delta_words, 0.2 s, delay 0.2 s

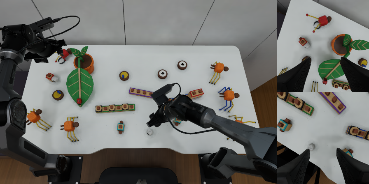R 96 733 191, -18 98 12, 82 8 56, 60. L -356 645 427, -1 97 24, 91 -9 40, 65. Camera 854, 1 93 38, 100 -1 0

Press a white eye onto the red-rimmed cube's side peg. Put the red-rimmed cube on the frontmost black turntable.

R left 17 down 30 near 23 tipnear 4 ccw 3 tipright 5 open 1 L left 52 down 39 away 13 tipnear 3 ccw 20 tipright 3 open 1
